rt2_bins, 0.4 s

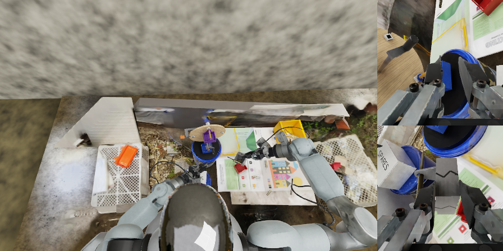R 406 -293 174, 11 71 -70, 62 -60 -51, 26. L 360 -73 157, 58 -72 -39, -61 -5 -79, 19. Camera 59 8 1267, 44 1 -90, -1 -100 -2

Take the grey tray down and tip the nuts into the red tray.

0 126 123 126 92 114 172 215 120 84 122 166 116 86 206
